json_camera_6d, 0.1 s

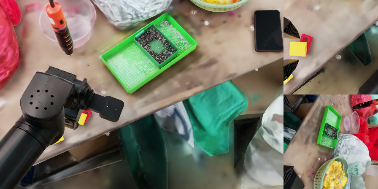R 361 -72 824, -68 -23 70, 57 -77 29, 94. L -175 56 981, -7 32 94, -32 89 -33, 42. Camera 986, 0 -34 -94
{"right": {"position": [0.361, -0.072, 0.824], "rotation": [-0.472, -0.594, -0.651, 0.567, -0.771, 0.292], "gripper": 0.094}, "left": {"position": [-0.175, 0.056, 0.981], "rotation": [0.944, 0.326, -0.039, -0.320, 0.888, -0.330], "gripper": 0.042}}

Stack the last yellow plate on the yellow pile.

{"right": {"position": [0.361, -0.072, 0.824], "rotation": [-0.472, -0.594, -0.651, 0.567, -0.771, 0.292], "gripper": 0.094}, "left": {"position": [-0.176, 0.058, 0.986], "rotation": [0.947, 0.318, -0.046, -0.314, 0.890, -0.330], "gripper": 0.042}}
